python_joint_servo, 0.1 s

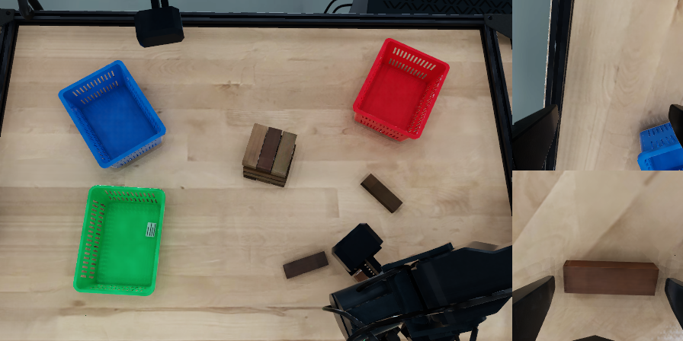R joints 20 101 60 -49 -1 -20, -99 -187 27, 0 0 -100, 77 64 0, 79. L joints 45 130 122 -81 0 34, 313 145 112, 1 -2 -100, -98 -18 -1, 79. Camera -118 16 708, 29 -3 -96, -1 -100 3
right.servo_j([0.341, 1.768, 1.046, -0.862, -0.013, -0.354])
right.gripper.move(0.079)
left.servo_j([0.783, 2.275, 2.130, -1.408, 0.003, 0.599])
left.gripper.move(0.079)

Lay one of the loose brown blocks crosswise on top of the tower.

right.servo_j([0.341, 1.777, 1.037, -0.845, -0.014, -0.350])
right.gripper.move(0.080)
left.gripper.move(0.080)
